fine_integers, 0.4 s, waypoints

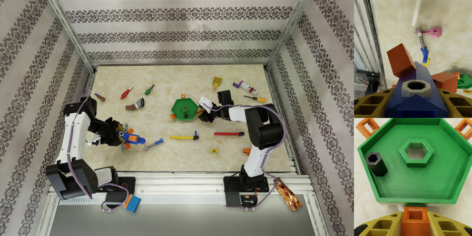R 364 -116 50, 32 69 -65, 91 -42 0, 23. L 172 248 187, 2 -55 -84, 98 19 -10, 38. Camera -173 -11 966, 49 2 -87, 0 -100 -2
36364,-11633,4965,-21093,-13516,-9777,2294,17224,24834,18653,16833,21063,-6087,3803

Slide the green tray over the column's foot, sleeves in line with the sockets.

36249,-11621,4917,-21050,-13444,-9760,0,21043,24285,16823,20135,16699,-3224,0
